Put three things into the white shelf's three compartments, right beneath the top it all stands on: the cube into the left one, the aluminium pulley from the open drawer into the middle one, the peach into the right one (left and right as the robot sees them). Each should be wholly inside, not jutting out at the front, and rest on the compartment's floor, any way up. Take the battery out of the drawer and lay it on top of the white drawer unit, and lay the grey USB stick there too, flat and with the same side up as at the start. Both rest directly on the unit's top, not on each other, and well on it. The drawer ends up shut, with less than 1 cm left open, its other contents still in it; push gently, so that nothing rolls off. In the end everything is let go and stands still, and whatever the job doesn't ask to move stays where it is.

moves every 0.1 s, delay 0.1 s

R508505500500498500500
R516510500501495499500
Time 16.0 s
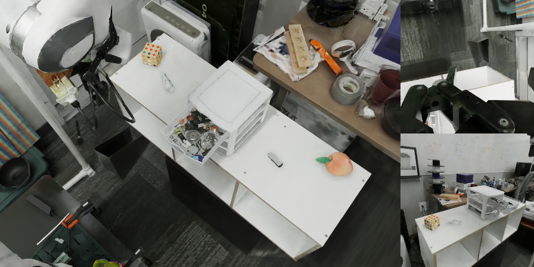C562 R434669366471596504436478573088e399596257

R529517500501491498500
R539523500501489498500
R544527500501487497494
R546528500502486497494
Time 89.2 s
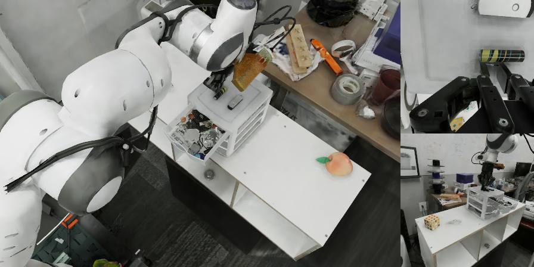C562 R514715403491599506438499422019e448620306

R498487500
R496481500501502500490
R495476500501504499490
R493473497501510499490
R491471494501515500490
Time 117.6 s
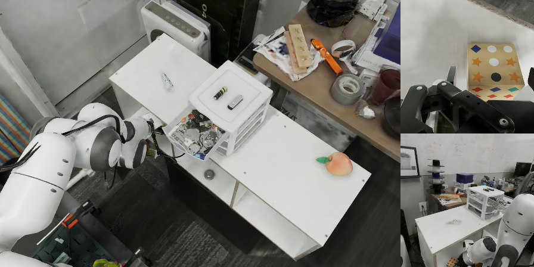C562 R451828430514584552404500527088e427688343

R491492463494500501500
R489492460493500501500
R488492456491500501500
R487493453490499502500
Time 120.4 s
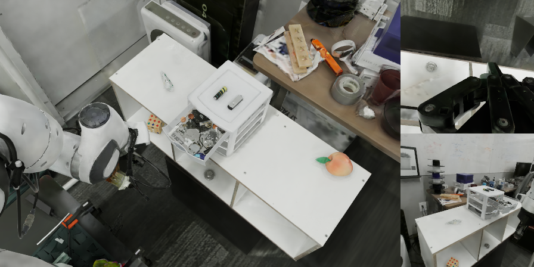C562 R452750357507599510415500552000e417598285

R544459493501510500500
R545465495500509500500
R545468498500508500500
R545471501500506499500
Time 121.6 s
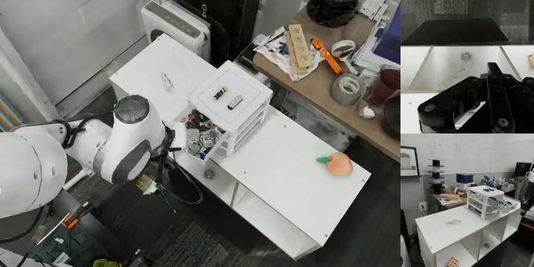C562 R476731348508599509425500566000e416596266

R515490508
R515490508
R515490508
R513491507
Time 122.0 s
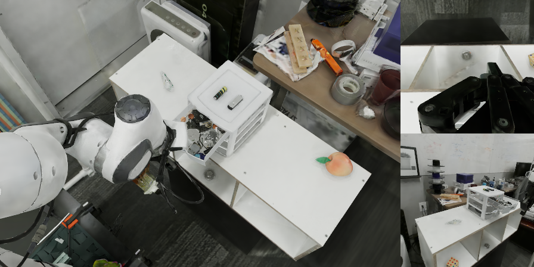C562 R478729348508599509425500566000e416596266

R509495506
R504499504
R500502503
R498504502
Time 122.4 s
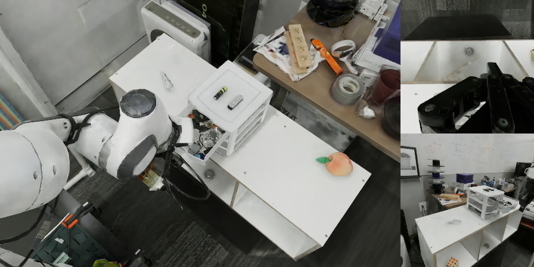C562 R481727349509599509425501566000e417596266

R497504502
R498502502
R499501502
hold
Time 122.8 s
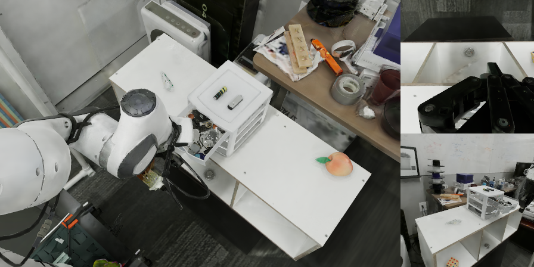C562 R480728349509599508425501566000e417596267

hold
hold
hold
R505499507502500499500
R510498513503500498500
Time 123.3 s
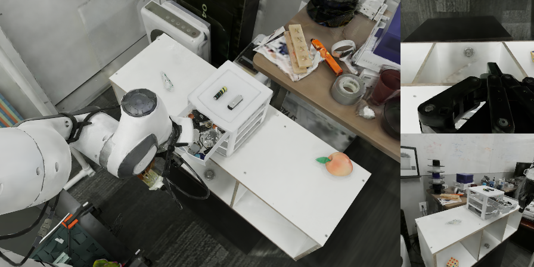C562 R480728350508599509426500567000e417596268

R515498518504500496500
R519499521504500495500
R520500523505500495500
R520501524505500496500
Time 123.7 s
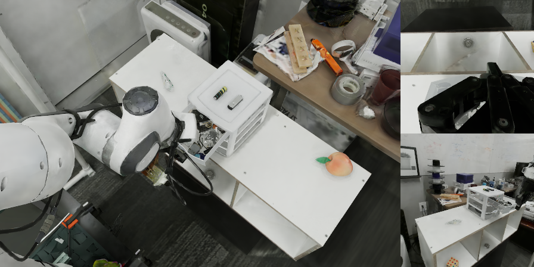C562 R484727354512598513426500567000e418596270

R521501524504500496500
R522500525504500496500
R523500525504499495500
R523500525504499495500
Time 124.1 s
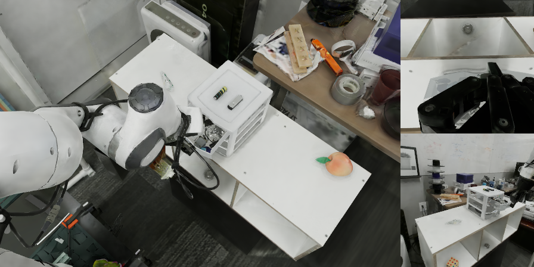C562 R490726361516597518426499567000e420597276

R523500525504500495500
R522500524504500495500
R517500519503500496500
R515500517503500497500
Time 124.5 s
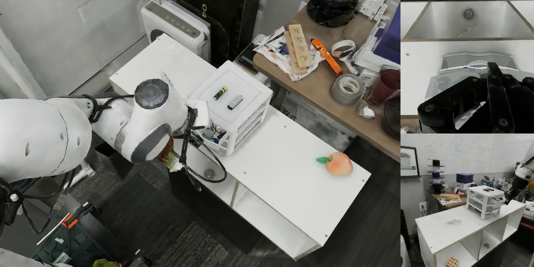C562 R495726367519596522426500567000e421598281

R513500515503500497500
R512499514503499497500
R508500511502499497500
R507500510
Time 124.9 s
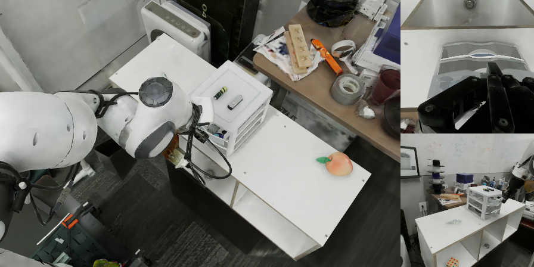C562 R499726371522595524426500567000e422599285

R506500510
R506499511
R506499512
R507499512
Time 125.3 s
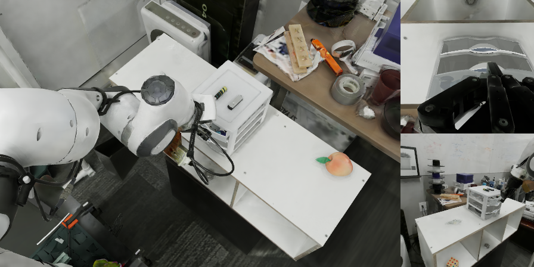C562 R501726372523594525425501567000e423600287

R505500509
R503500507
R501501504
R500501503
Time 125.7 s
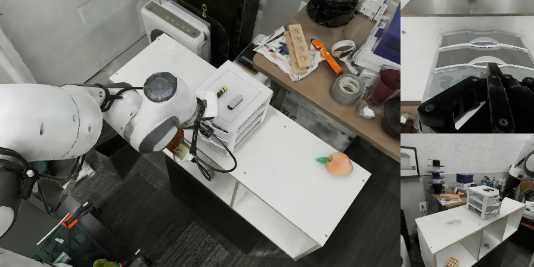C562 R503725374523594525425501567000e423600288

R499501502
R499500502
hold
hold
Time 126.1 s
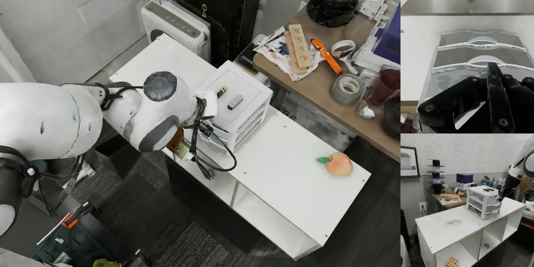C562 R502725375523594525425501566000e423600289

hold
hold
hold
hold
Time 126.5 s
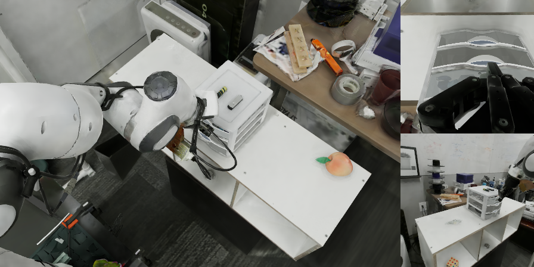C562 R502725375523594525425501566000e423600289

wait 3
R493499492499500502500
R487498485497500503500
R482490476496501505500
R479481468495503505500
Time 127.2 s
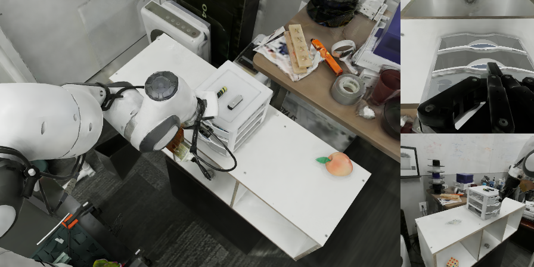C562 R501726373521595523425500566000e423600287

R493463473498509503514
R507450480502515501510
R522452488505518500514
R532460493505518499505
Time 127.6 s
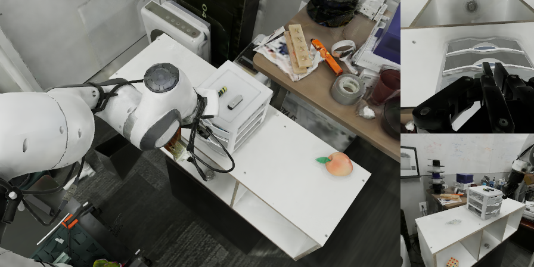C562 R502715369520596521432498573010e421598280

R539474495504517499511
R543485497502516498506
R546495499502515498509
R548501501502514499505
